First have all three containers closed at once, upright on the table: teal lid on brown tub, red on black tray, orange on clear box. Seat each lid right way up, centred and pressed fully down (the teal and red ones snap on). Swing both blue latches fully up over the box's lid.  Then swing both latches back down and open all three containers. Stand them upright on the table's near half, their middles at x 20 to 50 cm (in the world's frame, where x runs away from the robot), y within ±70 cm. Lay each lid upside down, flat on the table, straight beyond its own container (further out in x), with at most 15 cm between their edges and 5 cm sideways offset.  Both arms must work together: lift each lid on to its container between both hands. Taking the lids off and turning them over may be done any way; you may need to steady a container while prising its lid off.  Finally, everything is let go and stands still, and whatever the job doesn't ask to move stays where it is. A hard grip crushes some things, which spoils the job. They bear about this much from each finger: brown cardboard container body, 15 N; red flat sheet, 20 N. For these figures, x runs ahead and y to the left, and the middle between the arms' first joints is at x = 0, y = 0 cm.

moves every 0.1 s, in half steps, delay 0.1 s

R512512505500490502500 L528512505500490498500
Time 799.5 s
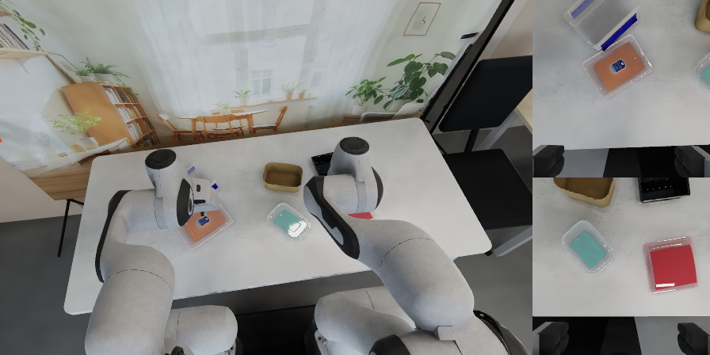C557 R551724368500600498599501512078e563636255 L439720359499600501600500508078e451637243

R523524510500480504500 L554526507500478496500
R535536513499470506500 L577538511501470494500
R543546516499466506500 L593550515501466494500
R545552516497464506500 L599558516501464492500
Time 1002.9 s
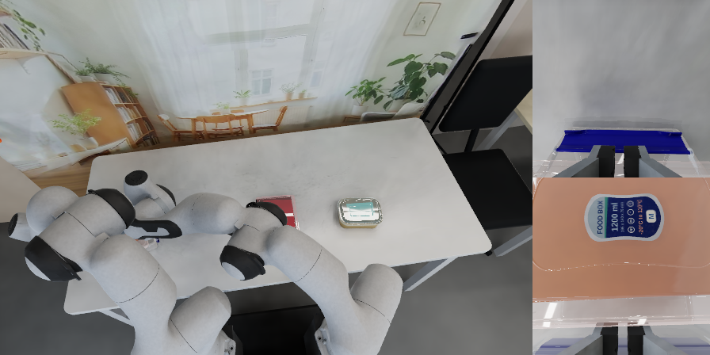C557 R381782383478597492461499592006e491698331 L344779367546586519460501592006e403657319

R494494495 L485516505505506494500
R494494495 L485514505505506494500
R500492498 L480512502505506494500
R504488500 L476512500505506494500
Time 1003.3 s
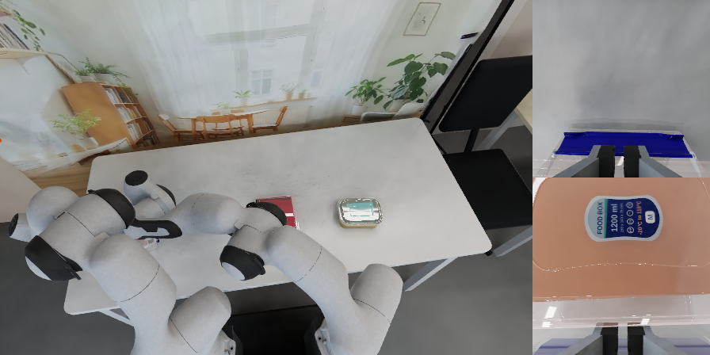C557 R381783383478597492461499592006e491698331 L344780367547586519460501592006e403658319

R508488501 L474512500505504494500
R512486503 L468512497504504496500
R518484504 L464512497504504496500
R520482504 L466512497504506496500
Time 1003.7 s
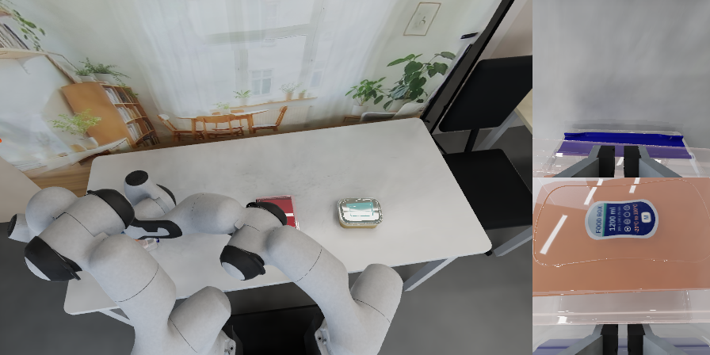C557 R381783384478597492462498592006e491698331 L343780367548586519460502592006e402658319

R518480502 L470512497504506496500
R514482497 L474512498504506496500
R513484495 L476512498504506498500
R511486495 L478512498504506498500
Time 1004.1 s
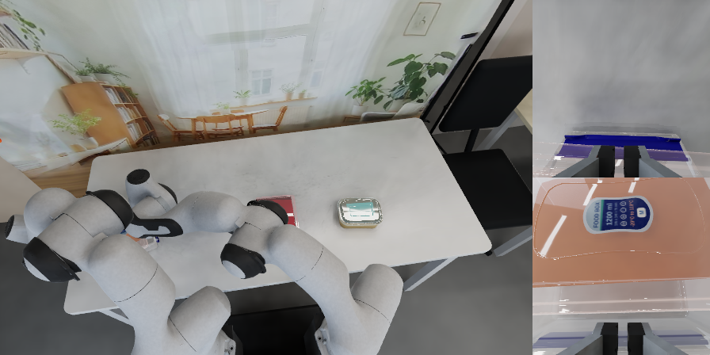C557 R382782385478597493462498593006e491696331 L342780366548586520460502591006e401659319

R511488495 L478512500504506498500
R508488497 L480512500504506498500
R506490497 L484508500
R502494496 L490504501
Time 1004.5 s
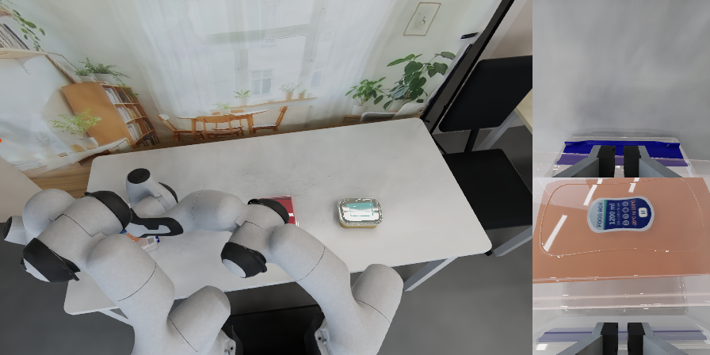C557 R383781385478597492463499593006e492694331 L340781366549585520462501592006e400660319

R498498496 L496500504
R496502496 L500498504
R496504498 L502496502
R498504500 L504496500
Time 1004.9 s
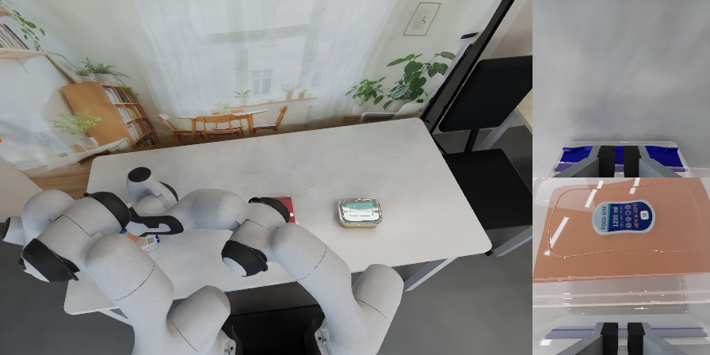C557 R383780384478597491463500593006e492693331 L339782366549585520463500593006e399662320

L504498500
R498502502 L504498500
R498502504 L504498500
R498502502 L504498500
R498502502 L504498500
L504498500
L504498500
L504498500
L504498498
L504498498
L502498498
L502496498
L500496498
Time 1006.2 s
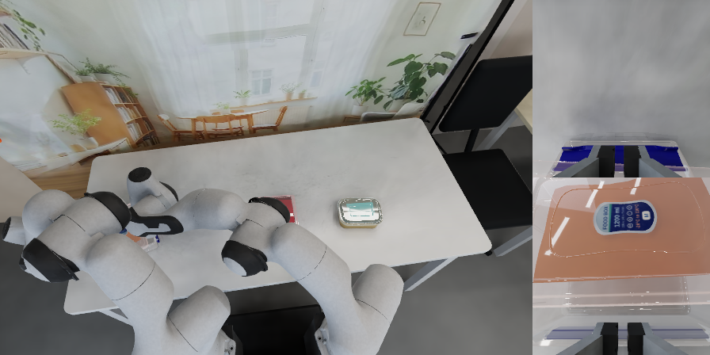C557 R383780384478597491462500593006e492693331 L339782366550585520463500593006e399662320

L500496498
hold
hold
hold
hold
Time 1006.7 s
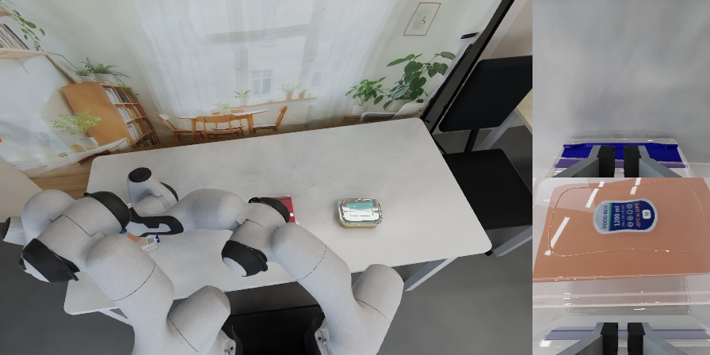C557 R383780384478597491462500593006e492693331 L340782366550585520463500593006e399661319

hold
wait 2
R506470503500500500507 L482488494504506500507
R512442503500500500507 L467474487510512499507
R514442503500500500505 L467474487510512499506
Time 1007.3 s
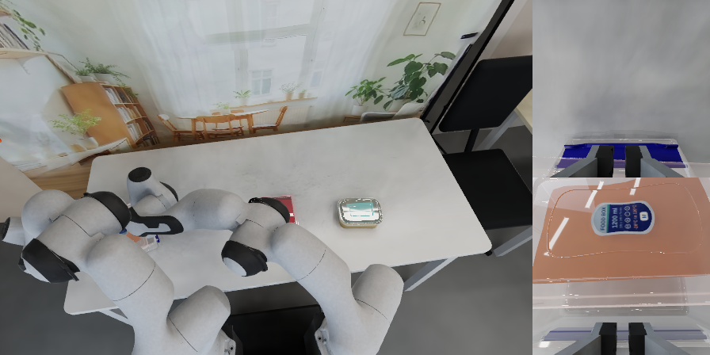C557 R383779384477597491462500593010e493693332 L339781366549585520463499593010e399661319

R546450506 L477476492516520496514
R578468507498502498500 L490486497521530494514
R588482506 L498492500521530494507
R604486506498502498514 L502496504523532494512
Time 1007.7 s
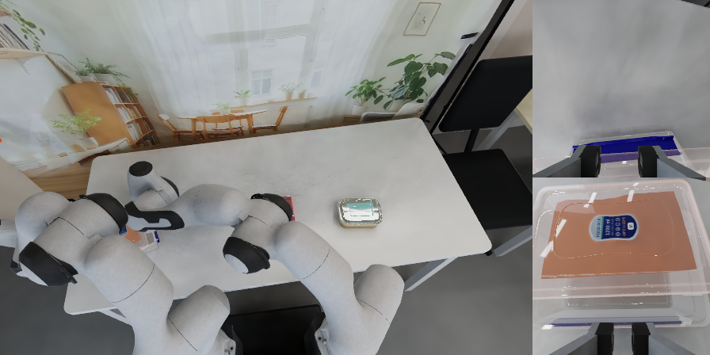C557 R385774387475597492463498593013e495688332 L336778364551583522471492595026e398661318

R612486503498502498514 L501498506527534495512
R603484494498502498508 L499498506525530494508
R609482492 L499500506527532495513
R613480493498502500500 L499500506529532493513
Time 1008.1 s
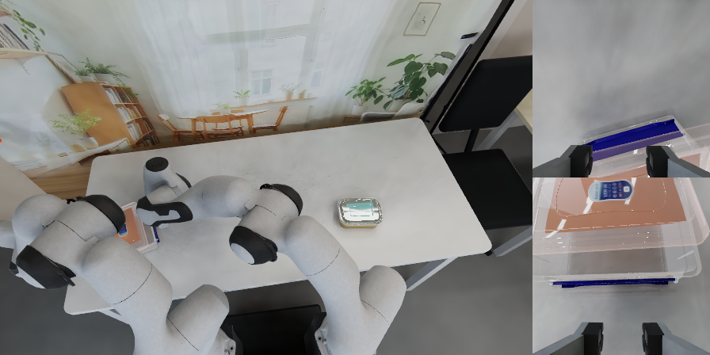C557 R396774392475596493465498594028e500680334 L338777365554581524485482597040e397661316

R601480490 L497500506527530493508
R607480492498502500514 L497502508529530493512
R613482493498502500514 L497504508531532495512
R601482490500500500509 L495506508527528495508
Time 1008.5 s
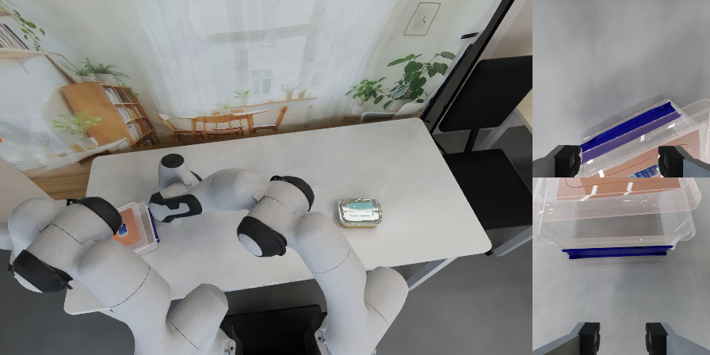C557 R408774395473596493466497594037e506672335 L340776365558577525498470595059e395661315

R607482490500500500500 L495508508529528495516
R611482491500502500500 L495506510533530495515
R600484487 L495506510529526495509
R605484490498502500500 L495506510531528493500
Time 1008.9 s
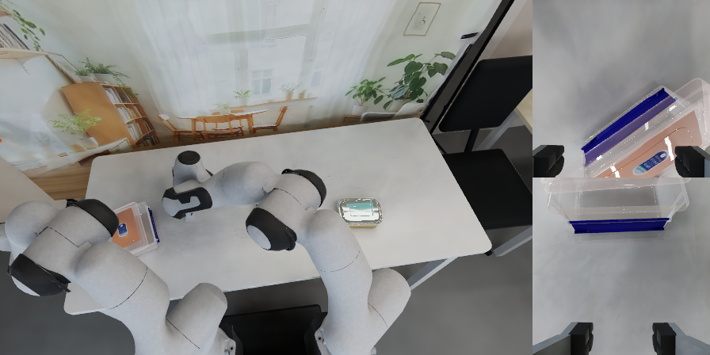C557 R418773397472596494467497594042e511667336 L341776365561574527509460591079e394662314

R609482490500502502500 L495504510535528493500
R600484487 L495504510531526495500
R605484490 L493506507533526495500
R609484490500502500500 L495504508535528495500
